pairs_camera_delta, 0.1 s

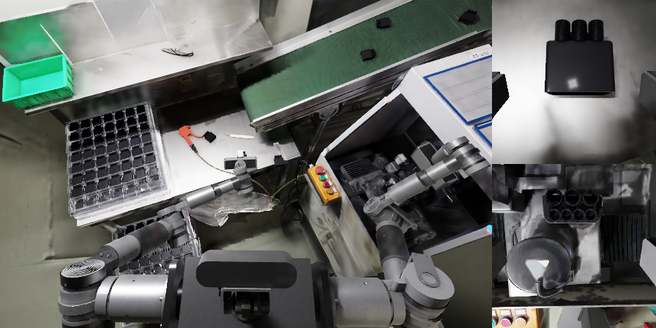R 684 51 1042, 25 36 90, 34 84 -43, 74. L -26 -24 1365, -1 -17 99, 100 -5 0, 70. Camera 1275, -2 -44 -90

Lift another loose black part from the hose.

R: position x=+0 y=+0 z=+0 grip=+1 | L: position x=+2 y=+6 z=+13 rotation rx=-0.2 ry=+0.1 rz=-0.1 grip=-1
